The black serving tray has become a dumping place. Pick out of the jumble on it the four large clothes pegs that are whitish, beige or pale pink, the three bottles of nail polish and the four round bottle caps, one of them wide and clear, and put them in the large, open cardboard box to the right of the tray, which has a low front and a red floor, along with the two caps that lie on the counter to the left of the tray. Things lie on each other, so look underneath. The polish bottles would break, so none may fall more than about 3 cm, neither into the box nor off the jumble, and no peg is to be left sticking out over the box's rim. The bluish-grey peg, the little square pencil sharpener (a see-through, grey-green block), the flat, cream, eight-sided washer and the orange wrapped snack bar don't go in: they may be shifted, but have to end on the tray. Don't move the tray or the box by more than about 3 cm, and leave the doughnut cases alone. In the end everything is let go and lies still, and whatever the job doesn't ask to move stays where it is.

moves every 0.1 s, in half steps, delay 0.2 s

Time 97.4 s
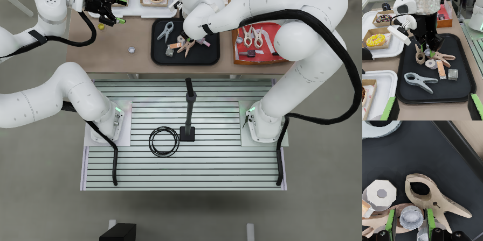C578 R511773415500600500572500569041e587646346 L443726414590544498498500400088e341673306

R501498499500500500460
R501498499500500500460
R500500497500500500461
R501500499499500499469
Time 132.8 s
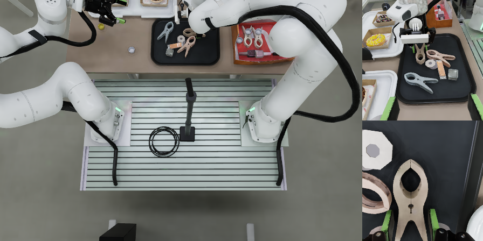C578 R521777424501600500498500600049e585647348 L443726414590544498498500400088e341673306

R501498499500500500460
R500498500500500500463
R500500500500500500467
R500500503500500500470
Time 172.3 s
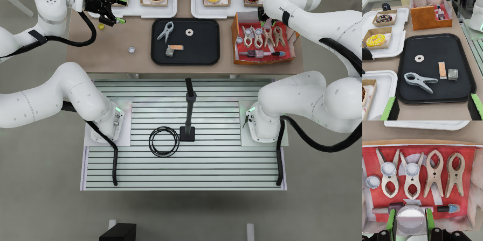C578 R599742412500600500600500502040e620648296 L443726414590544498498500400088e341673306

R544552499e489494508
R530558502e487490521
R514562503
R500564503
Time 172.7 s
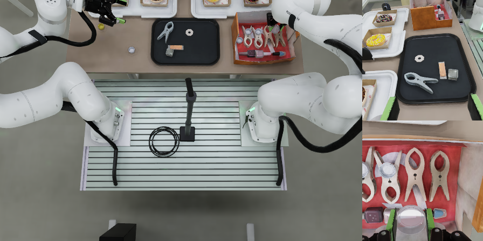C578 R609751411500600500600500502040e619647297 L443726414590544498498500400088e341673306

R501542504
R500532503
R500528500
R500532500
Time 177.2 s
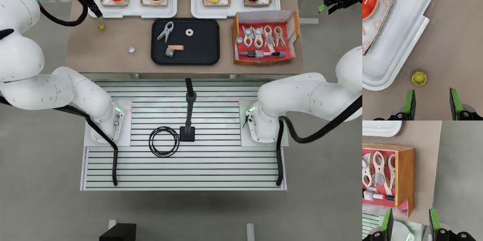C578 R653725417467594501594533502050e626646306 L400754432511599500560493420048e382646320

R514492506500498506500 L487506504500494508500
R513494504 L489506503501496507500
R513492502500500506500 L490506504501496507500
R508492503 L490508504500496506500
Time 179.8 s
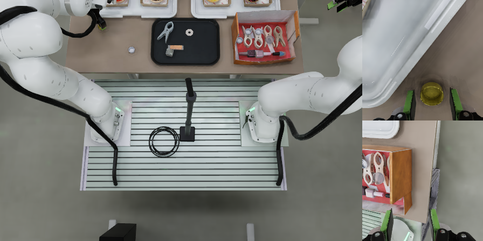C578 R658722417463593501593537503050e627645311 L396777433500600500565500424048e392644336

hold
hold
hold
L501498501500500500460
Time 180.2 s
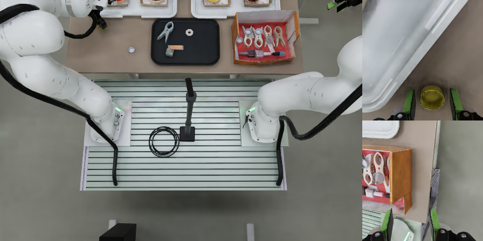C578 R658722417463593501593537503050e627645311 L396778433500600499565500424048e393644337

L500498500500500500460
L500498500500500500460
L500500500500500500464
L500500500500500500470
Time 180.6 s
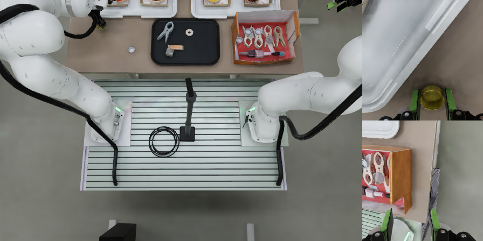C578 R658722417463593501593537503050e627645311 L396778434500600500565500424030e393644337

L500500500500500500470
L500482500500500500470
L500464500
L499426499
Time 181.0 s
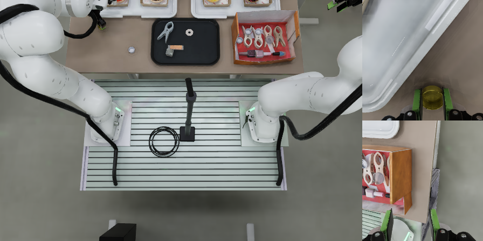C578 R658722417463593501593537503050e627645311 L396778433500600500565500424030e391644335

L497406497
L510390496
L524392496
L535420496
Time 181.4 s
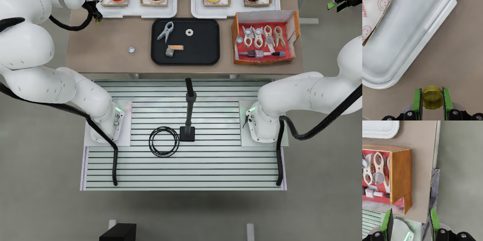C578 R658722417463593501593537503050e627645311 L397759433501600500565499424030e387644326

L537446495
L521480496
L507492499
L494500500
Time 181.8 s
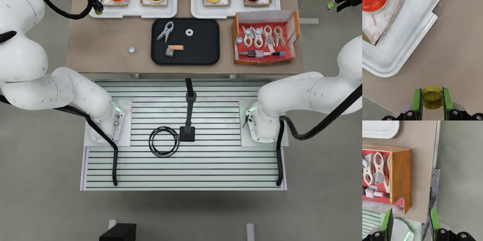C578 R658722417463593501593537503050e627645311 L404747433500600500565500424030e384645320

hold
hold
hold
hold
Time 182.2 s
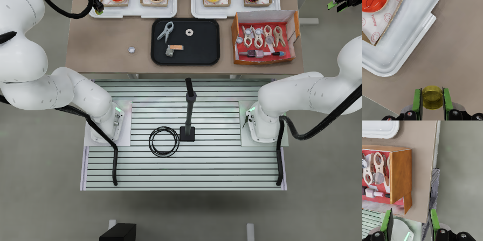C578 R658722417463593501593537503050e627645311 L403747432500600500565500424030e384645319

L530492496500502500490
L558484491501506499490
L574480487501508499490
L567484488501506499490
L565488489501506499490
L569490488501506499490
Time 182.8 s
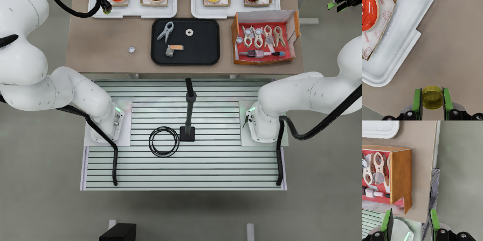C578 R658722417463593501593537503050e627645311 L416743431501600501561500421030e384645319

L568492490501506499490
L567494491501506499490
L569496491501506499490
L571500492501508499490
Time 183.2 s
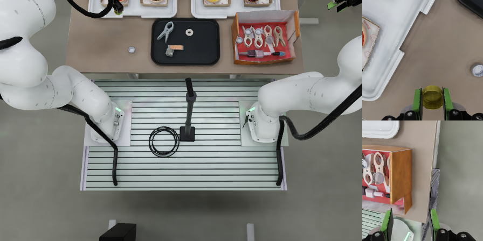C578 R658722417463593501593537503050e627645311 L430742428502600502557500418030e385645319

L571500492501508499490
L568500492501506499490
L569500491503506500490
L569500491503506500490
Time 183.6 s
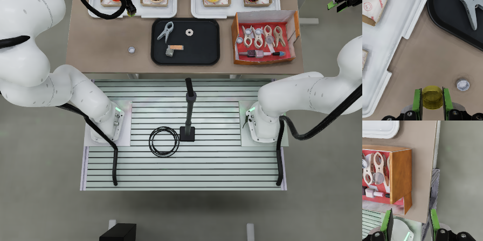C578 R658722417463593501593537503050e627645311 L445741426503600503552501415030e388644322

L571500492501506499490
L569500494501506499490
L569500494501506499490
L569500491501506499490
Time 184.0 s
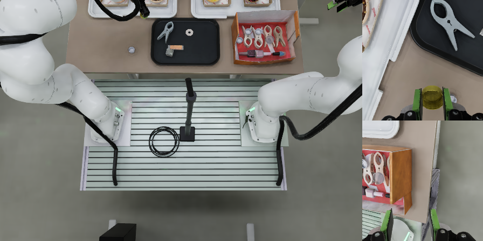C578 R658722417463593501593537503050e627645311 L460741424504600504547502412030e391644325

L571500492501506499490
L571500492503506500490
L571500492503506500490
L569500491501506499490
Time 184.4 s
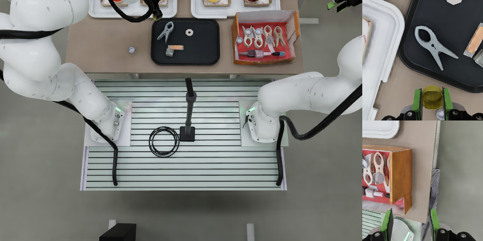C578 R658722417463593501593537503050e627645311 L475742421505600505543503410030e397643329

L568500492501508499490
L571500492501508499490
L572500491503506500490
L571500492503506500490
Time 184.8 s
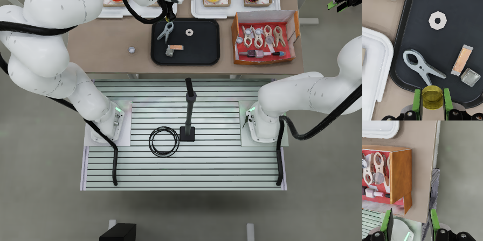C578 R658722417463593501593537503050e627645311 L489742419506600506537503407030e403643333

L571500492503506500490
L569498494501506499490
L569500494501506499490
L569500491503506500490
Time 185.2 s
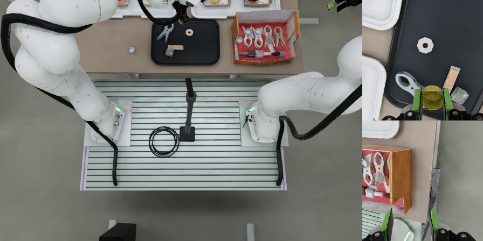C578 R658722417463593501593537503050e627645311 L504742417507599508532505405030e411644337

L571500492503506500490
L571498492503508500490
L569498494503508500490
L569500491503506500490
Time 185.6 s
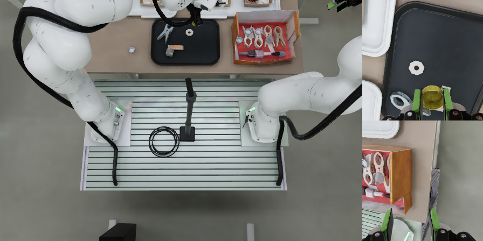C578 R658722417463593501593537503050e627645311 L519742415509599509527506404030e419646341

L571500492503506500490
L568500492503506500490
L567498494503506500490
L568498492504506501490
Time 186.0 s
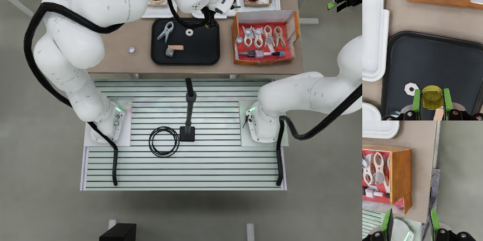C578 R658722417463593501593537503050e627645311 L534742412510599510522507403030e428649344

L569498494504506501490
L571500492503506500490e544528525
L569498494503506500490e542530526
L568498495504506501490
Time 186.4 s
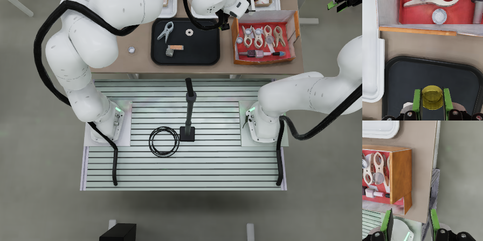C578 R658722417463593501593537503050e627645311 L548742410511599511517509402030e437654347

L569498491503508503490
L571500490503508500490
L568498495503506500490
L569506494504506501490
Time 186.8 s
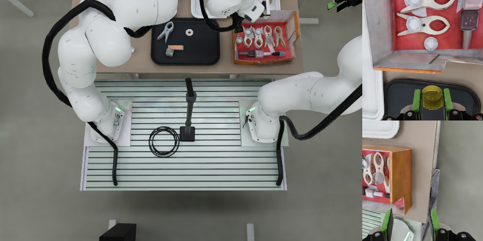C578 R658722417463593501593537503050e627645311 L563742408512599512511510401030e446661351

L572512491504506501490
L571514492503506500490
L551532498
L537550498503504503490
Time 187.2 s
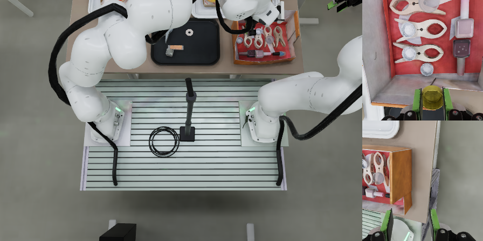C578 R658722417463593501593537503050e627645311 L577744406514598513506512401030e456670353

L533560496
L523556497
L508550503
L499544504
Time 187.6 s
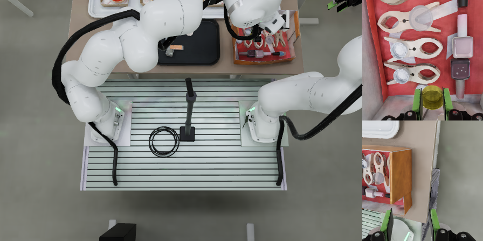C578 R658722417463593501593537503050e627645311 L584756405512598513504512401030e462678355

L501536501
L501528501
L501524501
L501520501
